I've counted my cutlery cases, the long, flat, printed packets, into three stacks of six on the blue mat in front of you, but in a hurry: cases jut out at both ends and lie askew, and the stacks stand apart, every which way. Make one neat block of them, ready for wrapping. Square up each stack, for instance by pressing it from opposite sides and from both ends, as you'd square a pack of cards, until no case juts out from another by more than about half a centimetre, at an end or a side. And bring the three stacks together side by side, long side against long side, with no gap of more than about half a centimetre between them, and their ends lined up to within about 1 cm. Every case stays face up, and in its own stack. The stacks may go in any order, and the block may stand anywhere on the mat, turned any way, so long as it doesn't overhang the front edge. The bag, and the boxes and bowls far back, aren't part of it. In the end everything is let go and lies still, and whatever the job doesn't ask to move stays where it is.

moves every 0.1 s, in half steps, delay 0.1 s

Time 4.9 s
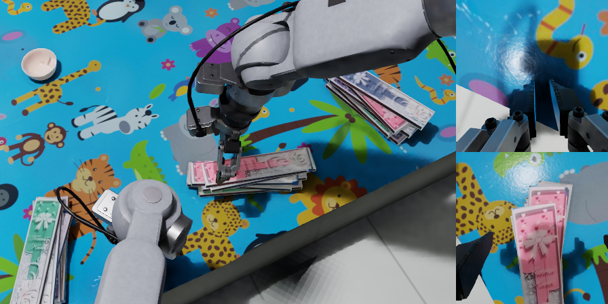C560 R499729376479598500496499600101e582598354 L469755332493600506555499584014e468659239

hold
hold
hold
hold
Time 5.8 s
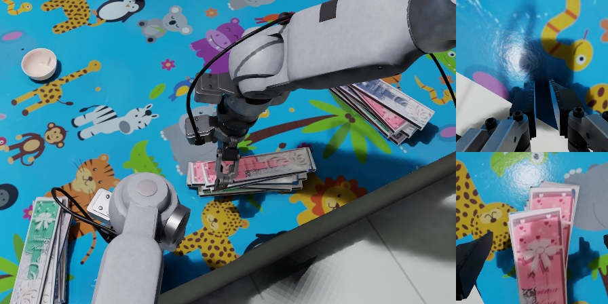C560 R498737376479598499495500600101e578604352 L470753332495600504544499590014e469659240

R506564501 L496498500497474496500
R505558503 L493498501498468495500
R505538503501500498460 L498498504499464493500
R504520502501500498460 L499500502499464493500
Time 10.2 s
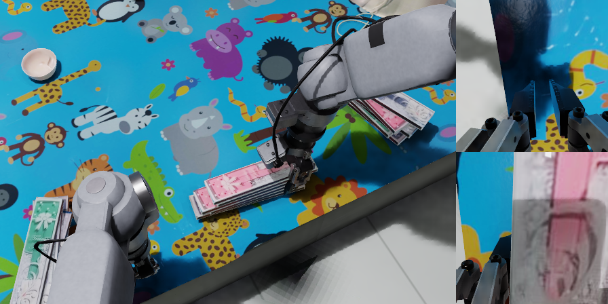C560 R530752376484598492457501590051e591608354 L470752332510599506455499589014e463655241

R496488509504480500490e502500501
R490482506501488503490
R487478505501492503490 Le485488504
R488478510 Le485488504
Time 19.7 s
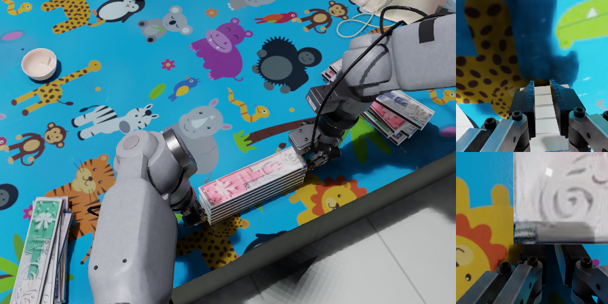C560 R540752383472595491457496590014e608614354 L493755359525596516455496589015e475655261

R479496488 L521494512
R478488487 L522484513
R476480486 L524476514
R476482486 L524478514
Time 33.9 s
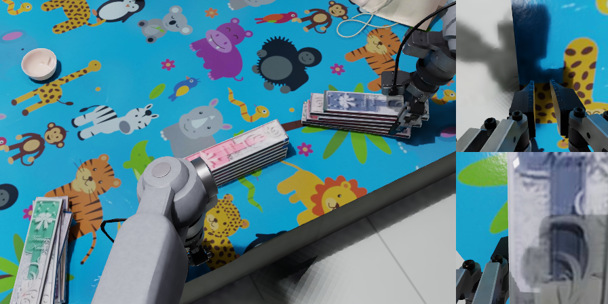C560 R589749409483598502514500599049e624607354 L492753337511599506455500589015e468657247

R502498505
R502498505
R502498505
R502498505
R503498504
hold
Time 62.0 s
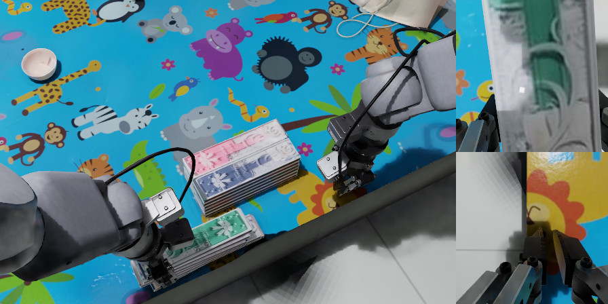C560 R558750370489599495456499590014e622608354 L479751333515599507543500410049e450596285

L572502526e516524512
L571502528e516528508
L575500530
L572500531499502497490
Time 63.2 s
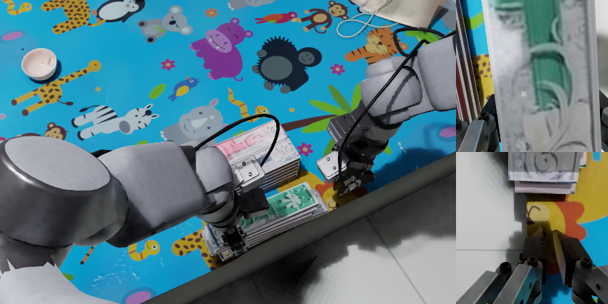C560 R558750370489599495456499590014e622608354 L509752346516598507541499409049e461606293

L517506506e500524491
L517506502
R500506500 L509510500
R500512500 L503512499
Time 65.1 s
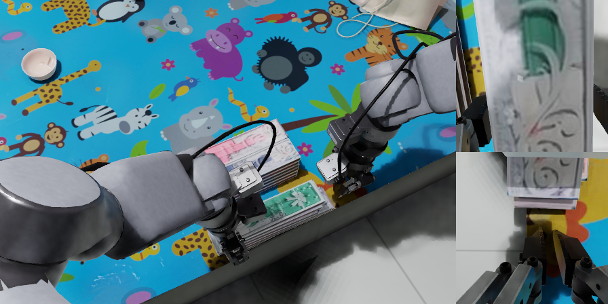C560 R558752370489599495457499590014e621609354 L505754344515599507544500410070e459610289

L435498468497500505490
L433500469497500505493e468490473
L452500479498500504460e477496480
L480500490499500502460
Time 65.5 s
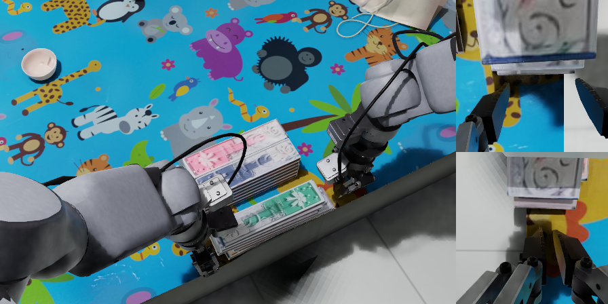C560 R558752370489599495457499590014e621609354 L492754338512599506545500411056e453607285

R493500496 L513500502498500499464
R486500493 L521500508498500499483
R471496486 L533498518500500500493
R463494480 L539496521
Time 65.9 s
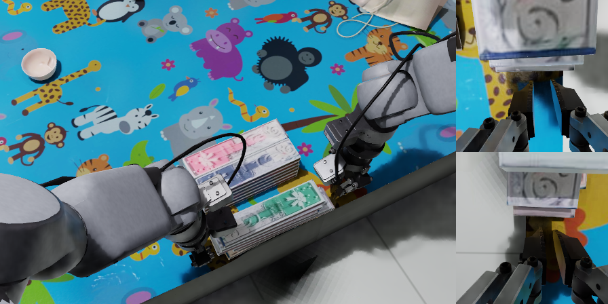C560 R556752369489599495456499590014e620609354 L494754338511599505545499411016e453608285

R460492478 L540492522
R463490480 L537490520
R474492485 L523492516
R481496489498500504500 L516496512502500496500
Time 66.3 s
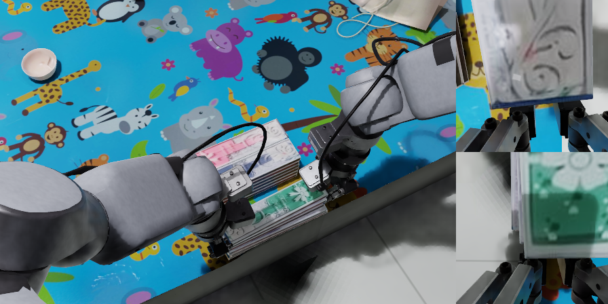C560 R550751366489599496457499590014e617610354 L501753342511599505545499411015e456609288

R484496492496500509500 L512498508504500491500
R486496493494500513500 L513498506506500487500
R486498493493500514500 L512500503506500487500
R490502493493500514500 L512502503507500486500
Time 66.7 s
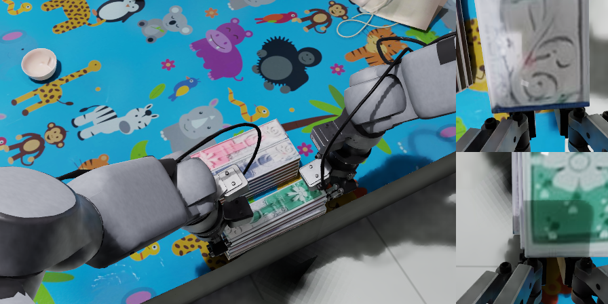C560 R548751366485599494457499590014e618610354 L501753343515599507545500411015e455609286

R491504491491500513500 L510504503507500486500
R493506492491500513500 L510506503507500486500
R505500498496500507540 L499500497503500495540
R516494503501500498540 L487494491497500501540
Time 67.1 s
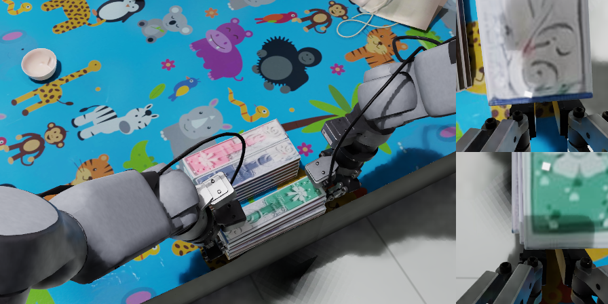C560 R548752366476597490457499590019e621612353 L501754343523597511545500411020e452610283

R517494506503500495540 L484492492497500505540
R516498508504500493539 L481496497497500505539e492498494
R510502503501500494528 L495498497498500504527e496504494
R503500499499500497516 L503498504500498500515
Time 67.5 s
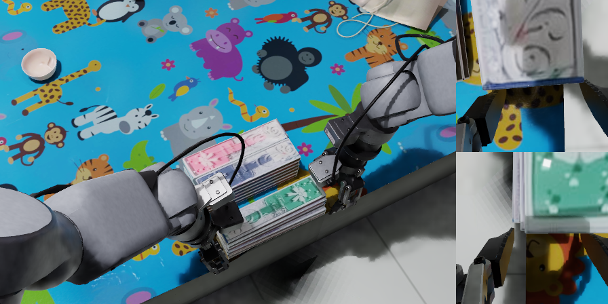C560 R550751366478597491456499590072e622611353 L499753341521597510544499410074e452610283

R482500491502500496500 L522500511499500502500
R466500483 L538500518
R452498475 L549498526
R458498477 L541500525
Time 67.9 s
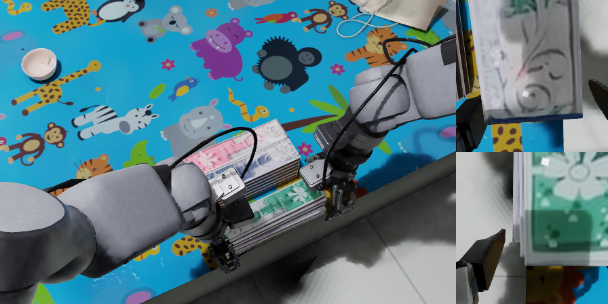C560 R547751365480598491456499590081e619611354 L503753343520598509544499410082e454611284

R479500488501502498463 L520502514499498502462
R494500495501502498463 L506500505499500502462
R504500500501502498472 L495500502499500502472
R504500500499500497491 L495500502500500500491
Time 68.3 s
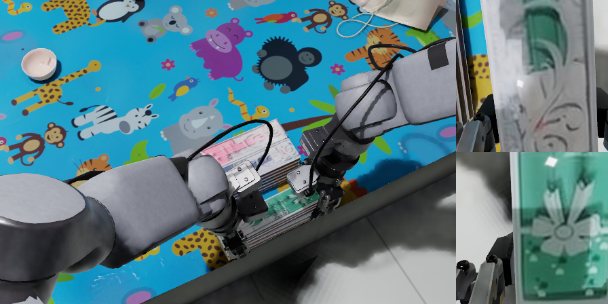C560 R541751362480598492456499590054e616612354 L509753346520598509545499410054e457612287

R504500500
R504502500e506506496 L497500501
Re508506497
R504502500500502500521 L496500500500498500522
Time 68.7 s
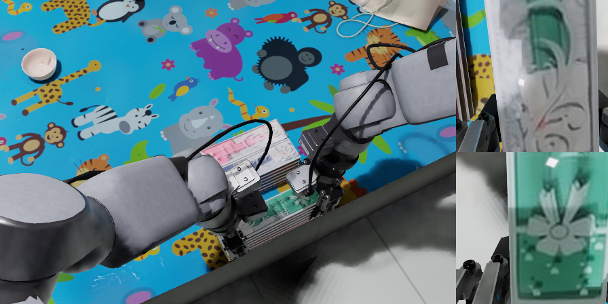C560 R541751362481598491456499590049e616613354 L509753346520598509544499410049e457612287

R506500501500500500521 L494500499500498500522
R522500509497500505517 L479500492503500495516
R532500516495500511505 L466500483505500489500
R548504525494500513500 L451504474505500489500
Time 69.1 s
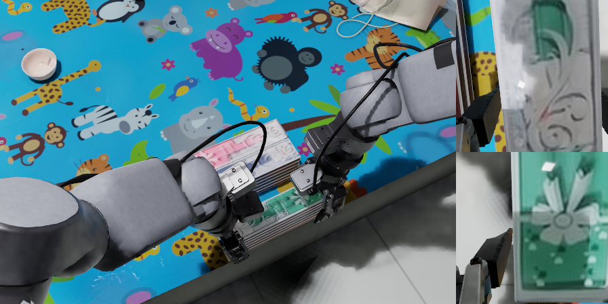C560 R543751362478597490457499590069e619613353 L507753345522597511545499410070e455612285

R546506525495500511500 L455506474505500489500
R533506518497500505500 L476504481504500493500e475510465
R515504510499500502460 L489504486499500497460e486510478
R503500504499498502460 L505500494499500497460
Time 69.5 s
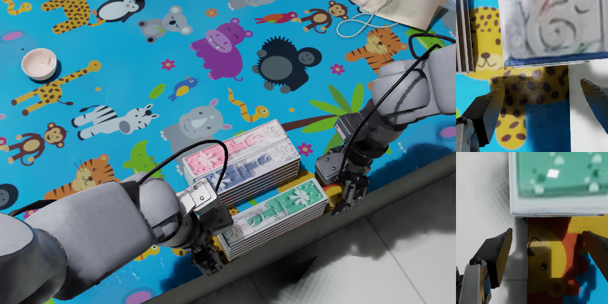C560 R551752366473595487457500590065e625613352 L498754342527595513545500410065e448612278

R497500501499498502460 L509498500501500498460
R492500498502500501473 L513500502501500498474
R480498490502500501485 L523500507499500497485
R474498485500498500493 L529500510498500499494
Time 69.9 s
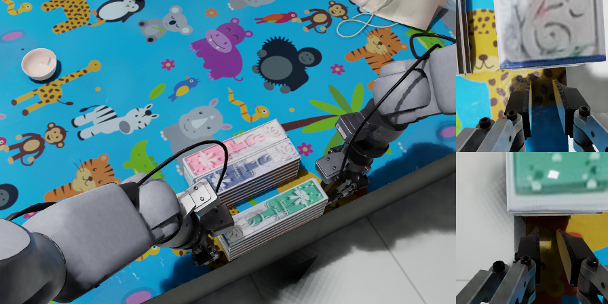C560 R551752367472595487457499590021e625613352 L498754341528595514545500410021e448613277

R478498489 L524498510
R483498494 L519498507
R483496494 L518498509
R478496491 L524498510
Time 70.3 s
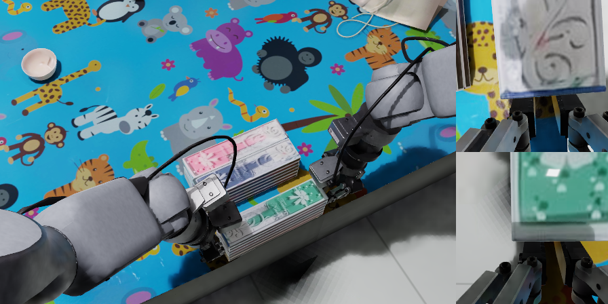C560 R548752365473595487457500590015e623613352 L501754343527595512545499411015e450614279

R478494491 L524496510
R476486490 L526486510
R476478490 L529478510
R476480490e510502498 L529480510503500495500
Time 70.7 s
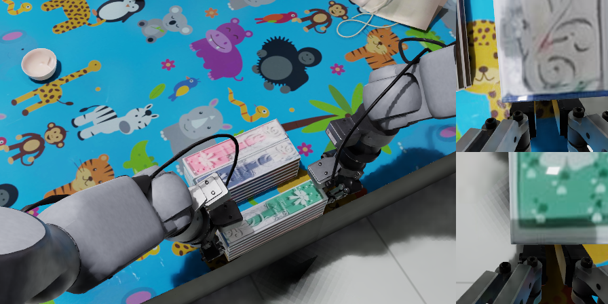C560 R548752365474596488457500590015e623613352 L501754343526596512545499411014e451614280

R476486490e506506496 L529484510504500493500
R474490490497500505500 L528488507503502495500
R477490489497498505500 L530488508503502495500
R476490490497498505500 L530490508503502495500
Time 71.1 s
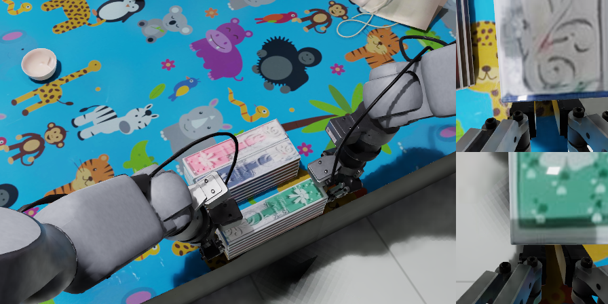C560 R548751365474596488458500591015e624613352 L501753343526596513546499411014e450613279

R476490490499498506500 L528490507503502495500
R475490492499498506500 L528490507503502495500
R476490490497498505500 L528490507503502495500
R476490490497498505500 L528490507503502495500
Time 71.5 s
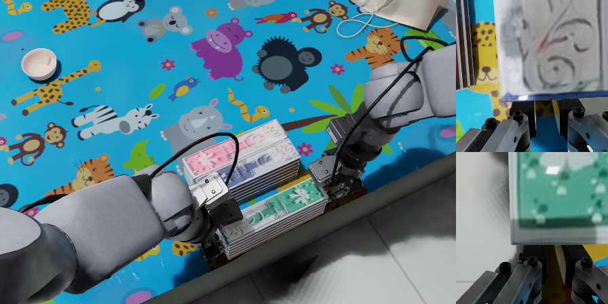C560 R548751365474596488458500591015e625613352 L501753343526596513546500411014e450613279

R473490491499498506500 L528490507503502495500
R473490491499498506500 L528490507503502495500
R474490490497498505500 L528490507503502495500
R476490490497498505500 L528490507503502495500
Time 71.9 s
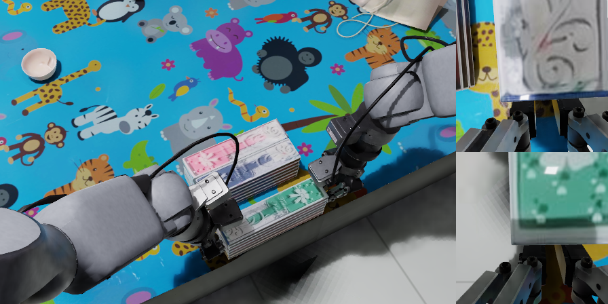C560 R548751365474596488458500591015e625613352 L501753343526596513546500411014e450613279

R476490490499498506500 L528490507501502494500
R473490491499496506500 L528490507501502494500
R474490490497496505500 L527490509
R476490490497498505500 L527490509
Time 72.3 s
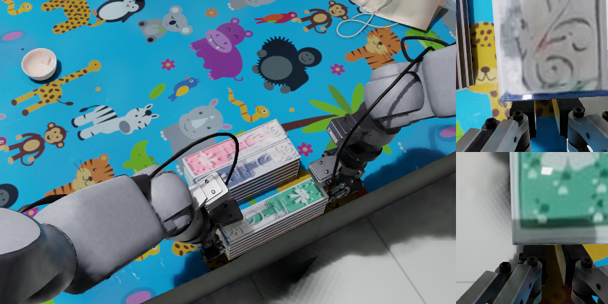C560 R548751365474596488458500591015e625613352 L501753343526596513546499411014e450613279

R475490492499498506500 L527490509
R475490492499498506500 L527490509
R474490490499498506500 L527490509
R476490490497498505500 L527490509
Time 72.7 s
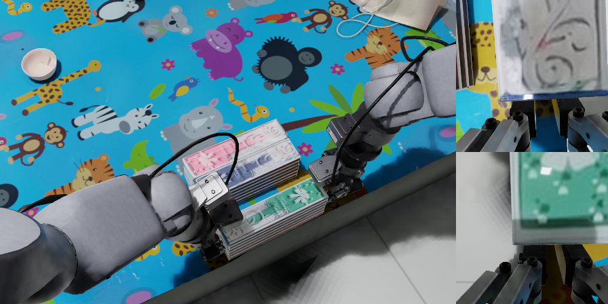C560 R548751365474596488458500591015e625613352 L501753343526596513546499411014e450613279

R476490490497496505500 L527490509
R475490492499498506500 L527490509
R473490491 L527490509
R474490490 L527490509
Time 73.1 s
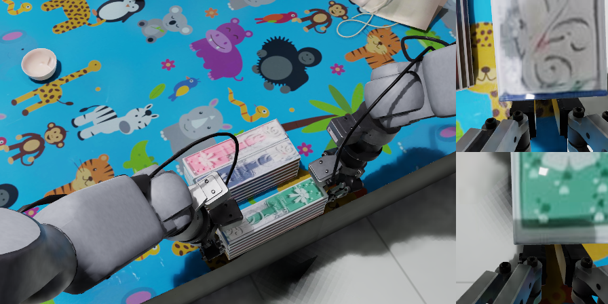C560 R548751365474596488458500591015e625613352 L501753343526596513546499411014e450613279

R476490490 L527490509
R476490490 L527490509
R468490507 L519490525
R457490524 L510490543
R452488534 L504490551
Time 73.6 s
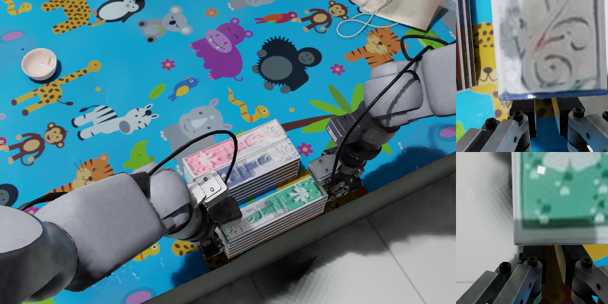C560 R548751365474596488458500591015e624613352 L501753344526596512545499411014e450613280

R456488530 L508490548
R460488523 L513492537
R463492516 L516494530
R463494511497496505500 L517496524
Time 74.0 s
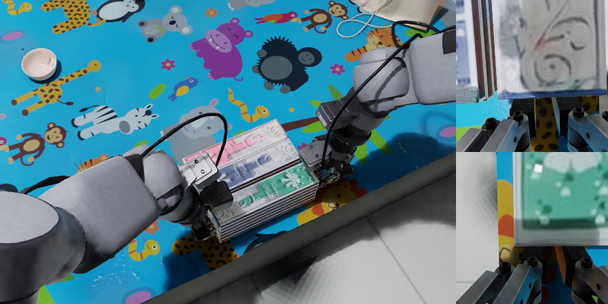C560 R544751373474596488458500591015e619615352 L497753352526596513546499411014e453614283

R470494503 L522496519e507516499
R473496500 L522498515e504516495
R476498499 L522500511
R478498500 L514500507
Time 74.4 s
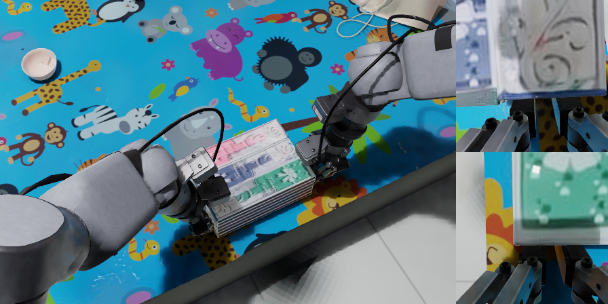C560 R544752376474596488458500591015e616616352 L496753354526596513545499411014e454616283

R483500503 L513502506
R486500502 L511502505
R487496500 L512500503
R486494497 L513496504
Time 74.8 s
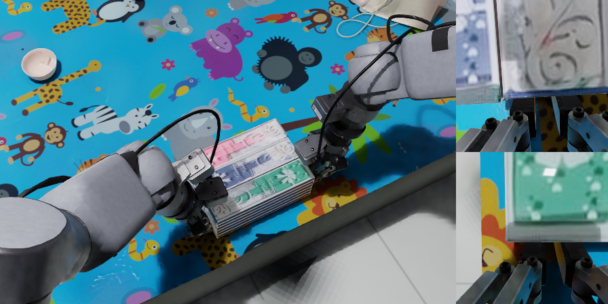C560 R543753376473595487457500590015e615617352 L496754354527595513545499411014e455617283

R486496497 L512496503
R486496497 L512496503
R486494497 L512496503
R488494497 L512498503
R488496497 L512498503
